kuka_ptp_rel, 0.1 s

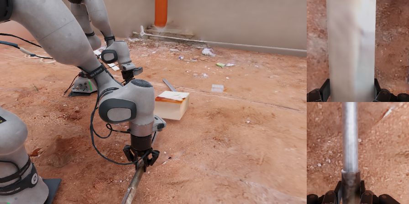R joints 59 5 -46 -150 1 151 -63, 414 -394 87, -3 -5 -100, 96 -26 -2, 31. L joints -37 0 -4 -164 -35 179 9, 338 241 85, 19 -18 -96, -30 -95 12, 67. Camera 448 -923 676, 2 87 -49, 100 -3 0

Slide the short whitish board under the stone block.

R: PTP_REL {A1 -0.10, A2 1.21, A3 0.58, A4 0.84, A5 1.51, A6 0.09, A7 0.20}
R: GRIP(0.2)
L: PTP_REL {A1 -0.87, A2 0.78, A3 -1.31, A4 0.86, A5 0.15, A6 0.93, A7 -2.15}
L: GRIP(27.6)
